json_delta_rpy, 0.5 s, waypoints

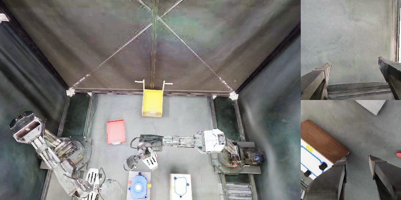R -73 -9 124, -43 -24 -87, 77 42 -49, 24. L -180 247 197, -1 -19 -98, -100 3 0, 57. Camera -167 16 1135, 44 0 -90, 2 -100 1

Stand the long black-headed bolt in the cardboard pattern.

{"right": {"position": {"x": 13.3, "y": 43.4, "z": 6.6}, "rotation": {"roll": 36.8, "pitch": 16.9, "yaw": 32.1}}, "left": {"position": {"x": 0.0, "y": 0.2, "z": 0.2}, "rotation": {"roll": 0.1, "pitch": 0.0, "yaw": 0.1}, "grip": 0.79}}
